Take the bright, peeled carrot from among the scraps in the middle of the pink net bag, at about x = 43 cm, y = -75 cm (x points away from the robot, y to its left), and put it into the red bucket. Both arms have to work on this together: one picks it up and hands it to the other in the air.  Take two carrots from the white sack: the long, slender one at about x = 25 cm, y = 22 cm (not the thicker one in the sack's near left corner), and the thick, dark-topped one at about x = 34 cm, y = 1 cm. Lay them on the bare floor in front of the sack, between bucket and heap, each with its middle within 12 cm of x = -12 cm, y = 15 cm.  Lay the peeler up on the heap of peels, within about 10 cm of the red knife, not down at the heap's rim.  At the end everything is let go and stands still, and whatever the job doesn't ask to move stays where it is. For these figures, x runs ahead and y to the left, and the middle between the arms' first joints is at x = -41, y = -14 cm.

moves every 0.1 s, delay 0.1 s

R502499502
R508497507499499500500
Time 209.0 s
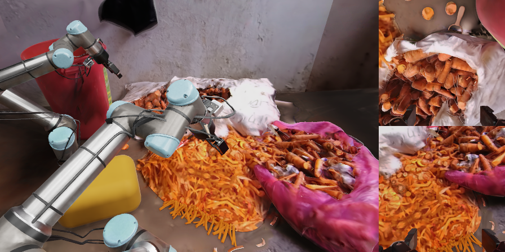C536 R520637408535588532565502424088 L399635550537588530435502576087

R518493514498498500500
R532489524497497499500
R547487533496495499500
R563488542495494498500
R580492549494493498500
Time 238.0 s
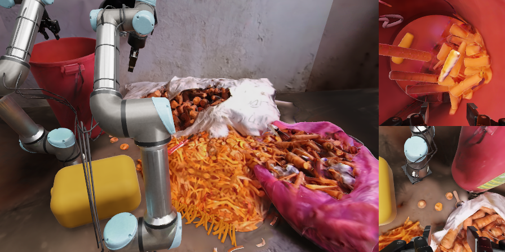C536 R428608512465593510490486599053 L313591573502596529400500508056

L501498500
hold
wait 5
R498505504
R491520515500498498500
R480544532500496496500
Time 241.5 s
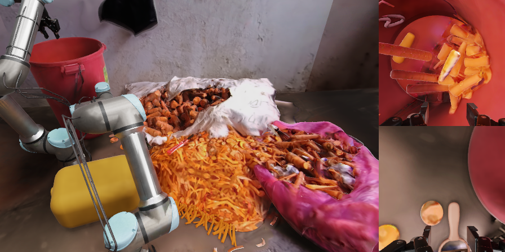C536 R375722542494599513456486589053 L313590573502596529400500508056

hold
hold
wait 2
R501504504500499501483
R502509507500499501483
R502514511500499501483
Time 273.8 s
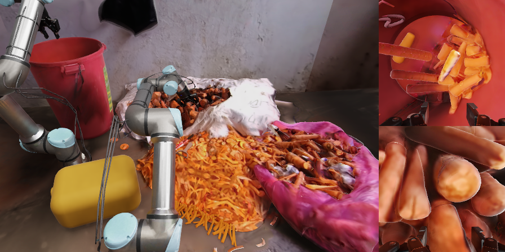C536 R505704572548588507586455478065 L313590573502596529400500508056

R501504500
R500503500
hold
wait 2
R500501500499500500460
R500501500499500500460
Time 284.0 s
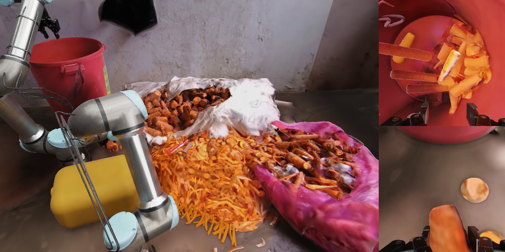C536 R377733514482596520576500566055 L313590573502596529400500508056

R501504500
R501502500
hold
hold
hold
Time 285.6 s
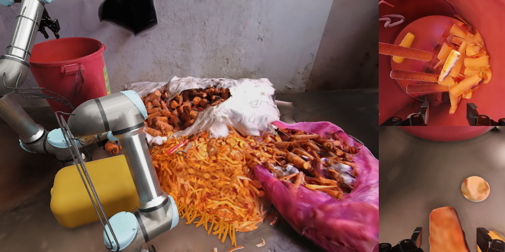C536 R377734514483597519576500565077 L313590573502596529400500508056

R501497501
R503486504499501498500
R507469509498501496500
R512450513496501494500
R518431514494502493500
R524416512493502492500
R528407507493502491500
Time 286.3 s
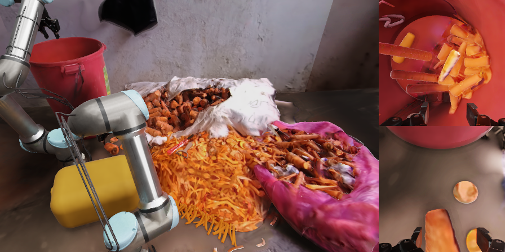C536 R380718518489598515577499564077 L313590573502596529400500508056

R530405502493502491500
R529414498494501492500
R524432496495501494500
R517454496497501496500
R511473497
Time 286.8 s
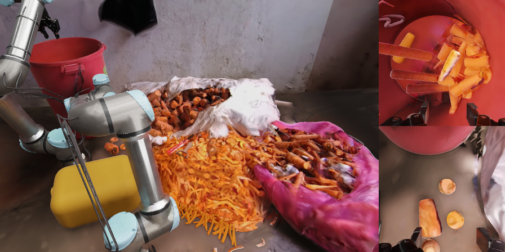C536 R387696518496599510577497563077 L313590573502596529400500508056

R506486498
R504493499
R502497500
R501499500
hold
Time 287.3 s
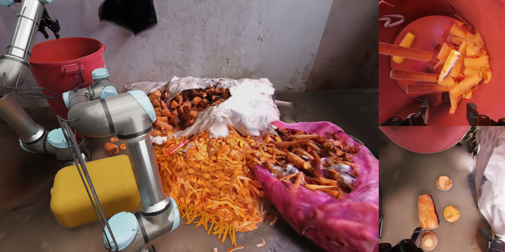C536 R389692517498600509578496563077 L313590573502596529400500508056

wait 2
R501501505
R506500519501501499500
R514500540502504497500
R525502564504506495500
R538503587505509493500
R552506605507512491500
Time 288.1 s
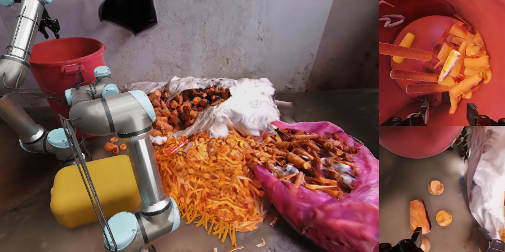C536 R393692528500599512580493560077 L313590573502596529400500508056

R567510617508514489500
R556510592506511491500
R567513594506512490500
R577517593506513489500
R591521595507514488500
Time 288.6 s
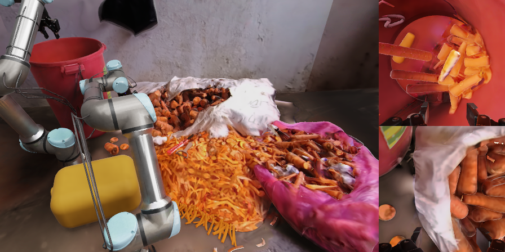C536 R410694559512598518585480548077 L313590573502596529400500508056

R575519574505511491500
R580521568505511491500
R581523560505511491500
R582524554504511491500
R576523546504510491500
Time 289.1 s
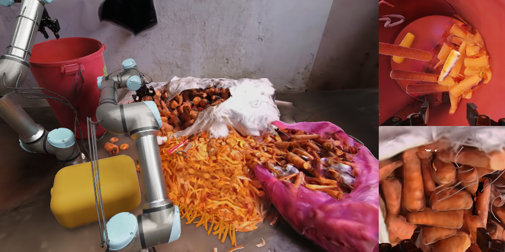C536 R437700583525594522588468535077 L313590573502596529400500508056

R560519534503508493500
R541514521502505495500
R524510512501503497500
R512507506
R506505502
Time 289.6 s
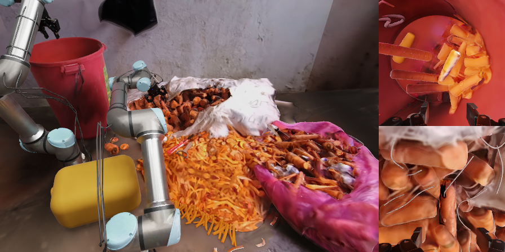C536 R449703590531592523588463529077 L313590573502596529400500508056

R502504501
R501504500
R500504500
R500503500
hold
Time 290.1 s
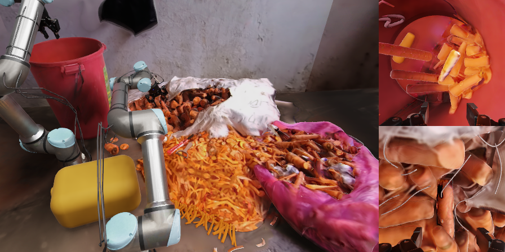C536 R450704590532592523588463529077 L313590573502596529400500508056

hold
hold
hold
hold
R501505500500500500468
R503511501500500500468
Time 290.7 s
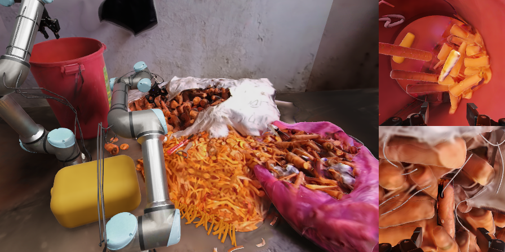C536 R450704590532592523588463529077 L313590573502596529400500508056

R504516501500500500468
R504517501
R505518502499500500481
R505518502
R505518503
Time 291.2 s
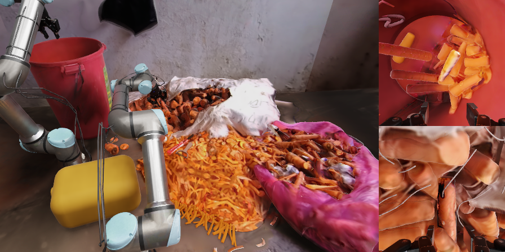C536 R451708591532592522588463529044 L313590573502596529400500508056

R505516503
R505514504
R504513503
R504512503
R504511503
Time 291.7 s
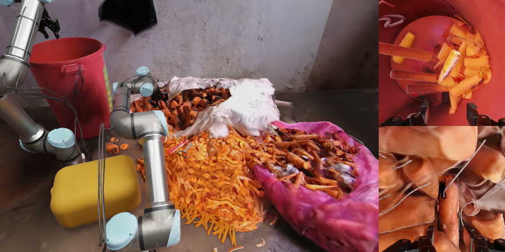C536 R453713592532592522588463529044 L313590573502596529400500508056

R503510503
R503510503
R503508502
R502507502
R502506502
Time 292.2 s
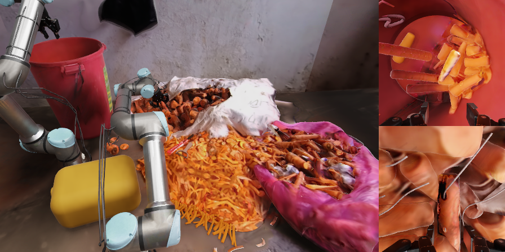C536 R454716592532592522588463529044 L313590573502596529400500508056

R502506502
R502506502
R502505502
R501505501
R501505501
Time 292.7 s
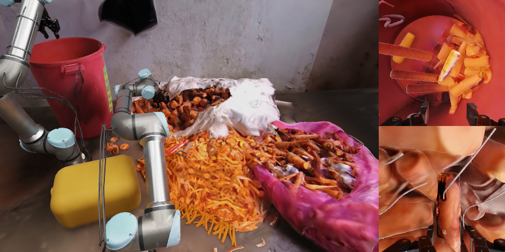C536 R454717593532592522588463529044 L313590573502596529400500508056

R500505501
R501505501
R501506501
R500506501
R500506501
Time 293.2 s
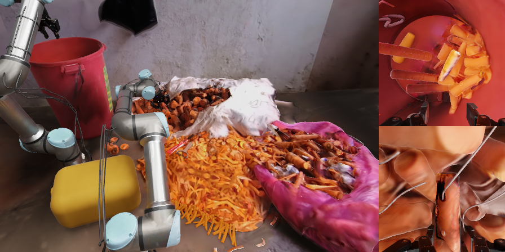C536 R455718593532592522588463529044 L313590573502596529400500508056

R500506501
R500505501
R499504501
R499503501
R499502501
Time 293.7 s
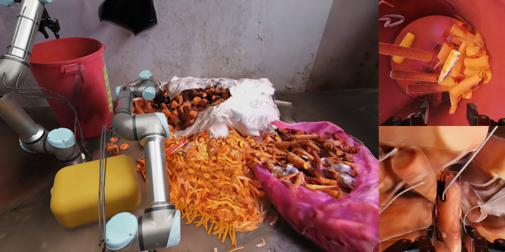C536 R455719593532592522588463529044 L313590573502596529400500508056

R499502501
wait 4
R498500502
R498500503
R497500504
R497500504
R497500503
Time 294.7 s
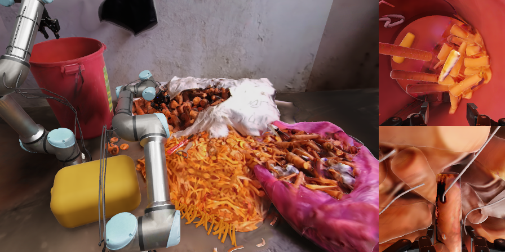C536 R455720594532592522588463529044 L313590573502596529400500508056

R497500503
R497500502
R497500502
R497500501
R498501501
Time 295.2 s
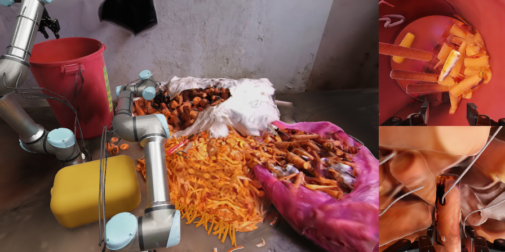C536 R455719594532592522588463529044 L313590573502596529400500508056

R498501501
R497501501
R497501501
R497501501
R497501501
R497501501
R497501501
R497501501
R497500501501500501460
R497500501501500501460
R497500501501500501460
R497499501
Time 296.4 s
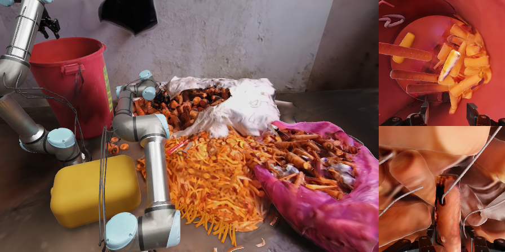C536 R455720594531592522588463529039 L313590573502596529400500508056

R499496497501500500462
R499496497500500500462
R498490497500500500462
R497484497
R496478498
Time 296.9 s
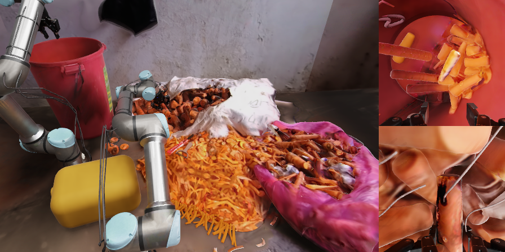C536 R455719593532592522588463529039 L313590573502596529400500508056

R495473498
R494469499
R500500500500500500490
R500500500
R501506499
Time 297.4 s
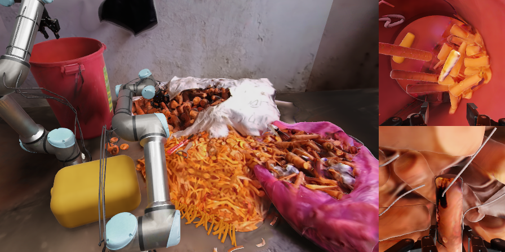C536 R455718593532592521588463529039 L313590573502596529400500508056

R501505499
R500504499
R500502499
hold
hold
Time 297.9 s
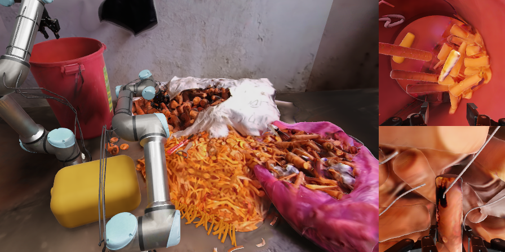C536 R455719593532592521588463529039 L313590573502596529400500508056

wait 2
R500500500500500500514
R500500500500500500505
R500500500500500500505
R500500500500500500505
R499500501
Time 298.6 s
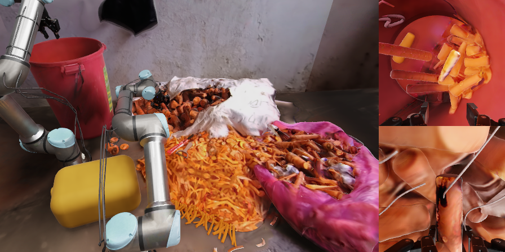C536 R455719593532592521588463529045 L313590573502596529400500508056

R498500502
R498500503
R498501504
R499501505
R499501505501499500500
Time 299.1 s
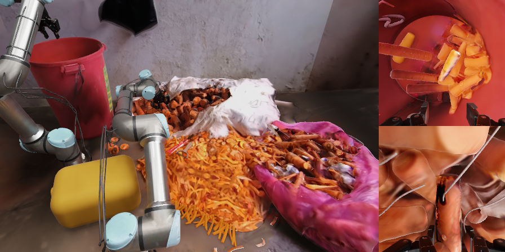C536 R455719594532592521588463529043 L313590573502596529400500508056

R499501504
R499502503
R499502502
R499502501
R499502501
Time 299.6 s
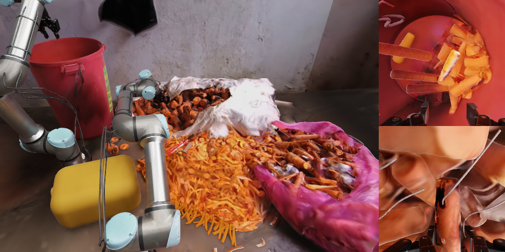C536 R455719595532592522588463529043 L313590573502596529400500508056

hold
hold
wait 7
R499501500500500500460
R499501500500500500460
R499501500500500500460
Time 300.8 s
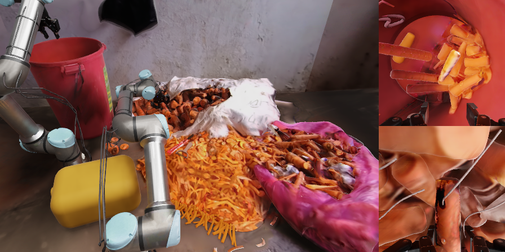C536 R455719595532592522588463529043 L313590573502596529400500508056

hold
R500501500500500500462
R500501500500500500462
R500500500500500500462
hold
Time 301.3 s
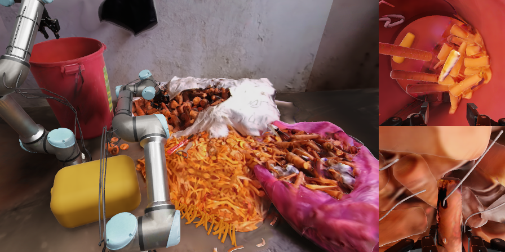C536 R454719595532592522588463529038 L313590573502596529400500508056

R499494500
R498489501
R497486501
R497482501
R497480500
R497478499
R497476499
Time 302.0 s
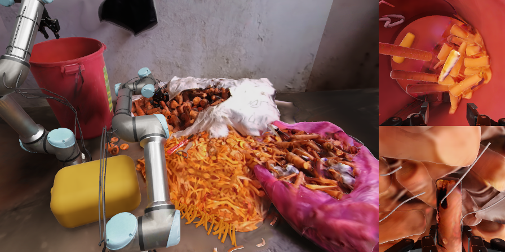C536 R453715595532592522588463529038 L313590573502596529400500508056

R497474499
R498475499
R498474497
R497474495
R497473493
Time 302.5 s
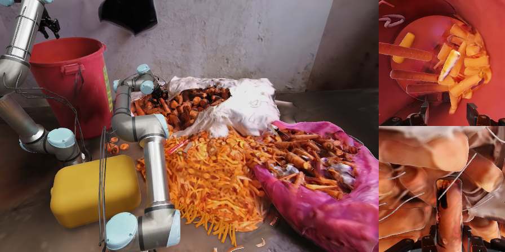C536 R452708594532592522588463529038 L313590573502596529400500508056

R496473492
R496474491
R496474491
R496473490
R496474491
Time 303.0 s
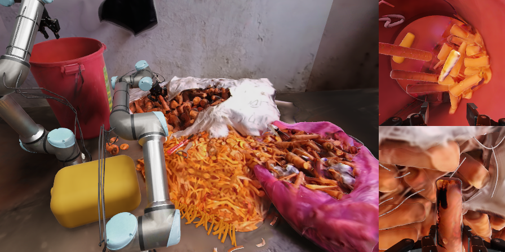C536 R451702591532592522588463529038 L313590573502596529400500508056

R497480493
R498485495
R499490497
R500493498
R500495499
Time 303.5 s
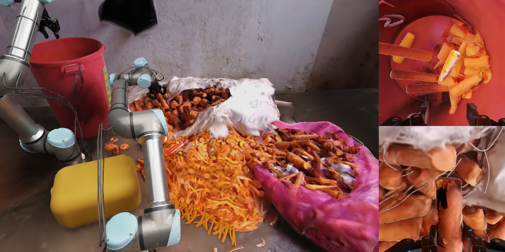C536 R451698590532592522588463529038 L313590573502596529400500508056

R501495500
R501496500
R501497500
R500498500
hold
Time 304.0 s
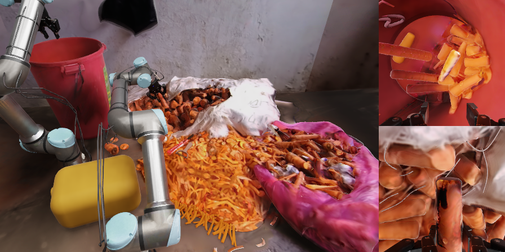C536 R451697590532592522588463529038 L313590573502596529400500508056

hold
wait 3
R498501497499501501490
R490501490498502503490
R480501477496505506490
R466500460494508510490
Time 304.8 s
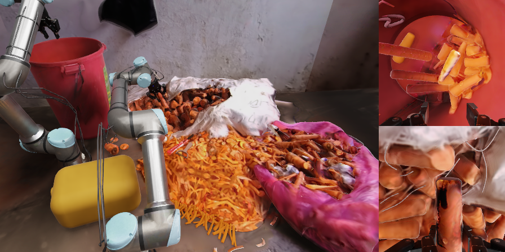C536 R449697587530593521589465528038 L313590573502596529400500508056

R454500442492512513490
R445500423489515516490
R439500405487518517490
R437500389484521518490
R451500410487517514490
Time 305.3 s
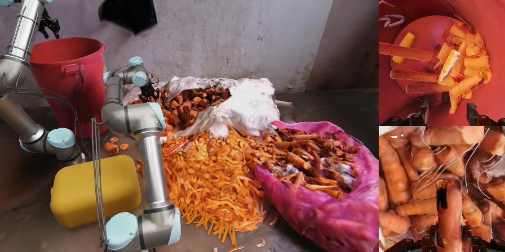C536 R435697568518598508596481518038 L313590573502596529400500508056

R453500401486518513490
R455500394485519512490
R456500384483521511490
R458500379482521510490
R464500385482520509490
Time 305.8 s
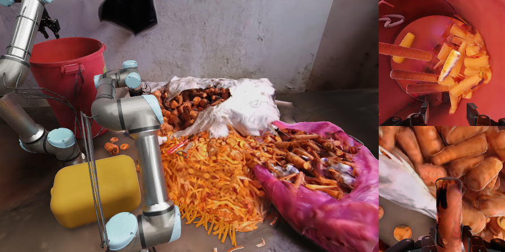C536 R420697533504599488600496497038 L313590573502596529400500508056

R471501400485518507490
R479501424488513505490
R487501450492509503490
R492500470495505502490
R496500484497503501490
